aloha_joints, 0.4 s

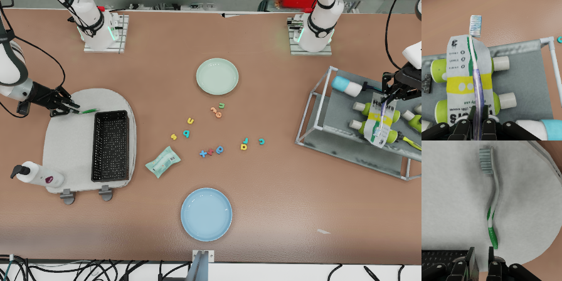R joints -8 6 -8 -143 45 129 35, 422 -533 92, 0 55 -83, -100 -4 -3, 22. L joints -6 -19 19 -139 -2 130 40, 482 604 297, 22 -10 -97, -47 -88 -1, 12. Camera 882 21 1035, -33 0 -95, 0 100 1
[-0.109, -0.336, 0.326, -2.421, -0.033, 2.274, 0.705, 0.13, -0.143, 0.111, -0.146, -2.497, 0.792, 2.252, 0.612, 0.25]

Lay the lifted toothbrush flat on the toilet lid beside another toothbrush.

[-0.181, -0.359, 0.275, -2.429, -0.064, 2.255, 0.723, 0.00, -0.079, -0.041, -0.083, -2.547, 0.716, 2.255, 0.828, 0.25]
